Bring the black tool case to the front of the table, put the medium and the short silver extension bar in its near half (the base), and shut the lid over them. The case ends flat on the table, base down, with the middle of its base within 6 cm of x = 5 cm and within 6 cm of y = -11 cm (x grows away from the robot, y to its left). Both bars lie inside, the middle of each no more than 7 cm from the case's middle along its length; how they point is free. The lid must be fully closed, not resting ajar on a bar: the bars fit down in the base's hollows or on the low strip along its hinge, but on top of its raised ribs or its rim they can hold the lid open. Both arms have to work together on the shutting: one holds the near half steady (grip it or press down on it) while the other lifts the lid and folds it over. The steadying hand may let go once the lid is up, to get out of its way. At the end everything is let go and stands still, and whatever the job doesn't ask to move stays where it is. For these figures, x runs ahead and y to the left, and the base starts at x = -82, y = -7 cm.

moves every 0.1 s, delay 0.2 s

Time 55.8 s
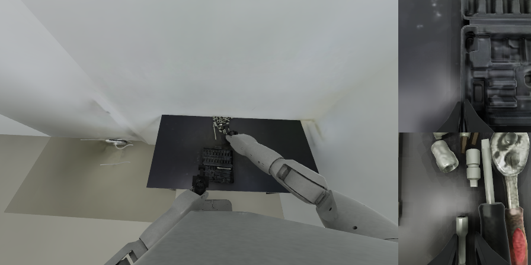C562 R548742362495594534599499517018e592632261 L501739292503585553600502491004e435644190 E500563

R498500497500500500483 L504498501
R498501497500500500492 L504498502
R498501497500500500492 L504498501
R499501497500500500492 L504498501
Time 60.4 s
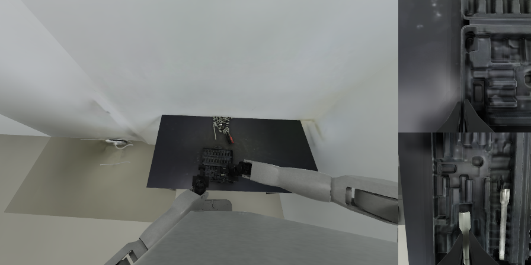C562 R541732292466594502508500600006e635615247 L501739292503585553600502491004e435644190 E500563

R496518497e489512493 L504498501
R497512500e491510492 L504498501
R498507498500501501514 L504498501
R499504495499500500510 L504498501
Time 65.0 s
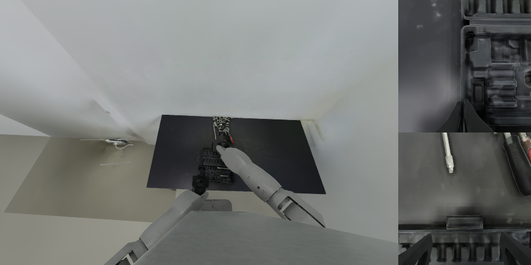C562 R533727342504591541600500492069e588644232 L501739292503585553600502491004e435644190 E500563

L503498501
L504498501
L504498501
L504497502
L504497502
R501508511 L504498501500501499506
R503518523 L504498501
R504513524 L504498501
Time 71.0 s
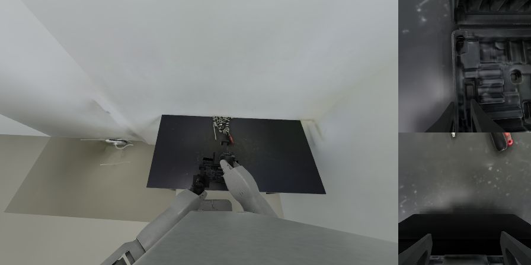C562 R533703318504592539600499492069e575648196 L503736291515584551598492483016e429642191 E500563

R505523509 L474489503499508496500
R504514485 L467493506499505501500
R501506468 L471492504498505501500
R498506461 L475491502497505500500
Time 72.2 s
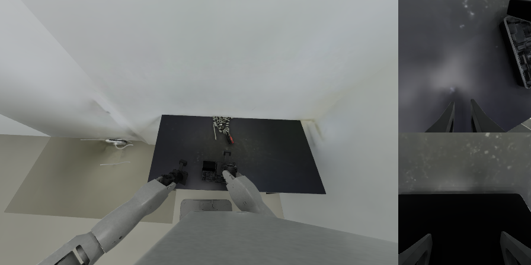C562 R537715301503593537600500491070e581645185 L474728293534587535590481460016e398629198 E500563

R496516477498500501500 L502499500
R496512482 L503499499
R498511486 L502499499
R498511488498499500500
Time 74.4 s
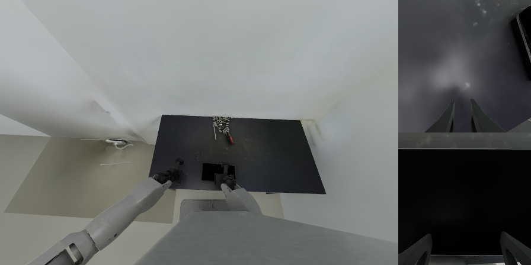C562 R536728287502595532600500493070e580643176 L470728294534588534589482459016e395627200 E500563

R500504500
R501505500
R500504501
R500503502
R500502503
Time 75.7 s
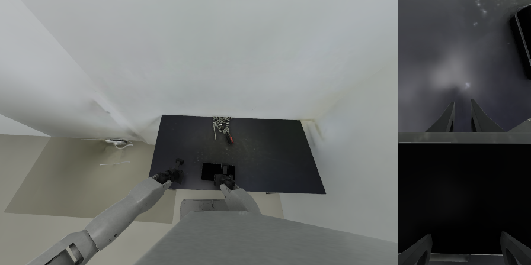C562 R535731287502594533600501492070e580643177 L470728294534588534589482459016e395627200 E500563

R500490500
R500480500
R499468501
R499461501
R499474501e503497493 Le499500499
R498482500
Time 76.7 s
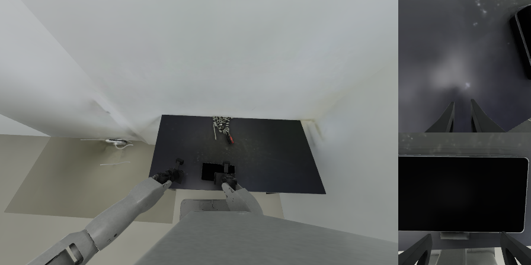C562 R534715287502594533600501493070e580642173 L470728294534588534589482459016e395627200 E500563

hold
hold
hold
hold
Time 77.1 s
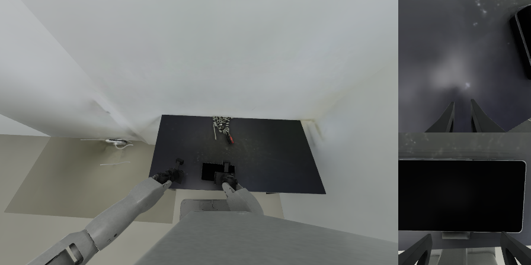C562 R534715287501594533600501493070e580642173 L470728294534588534589482459016e395627200 E500563

hold
hold
hold
hold
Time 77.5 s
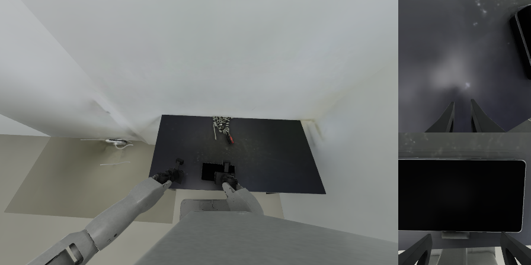C562 R534715287502594533600501493070e580642173 L470728294534588534589482459016e395627200 E500563

hold
hold
hold
hold
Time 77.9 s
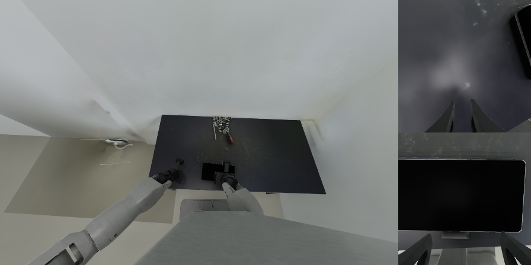C562 R534715287502595533600501492070e580642173 L470728294534588534589482459016e395627200 E500563

done
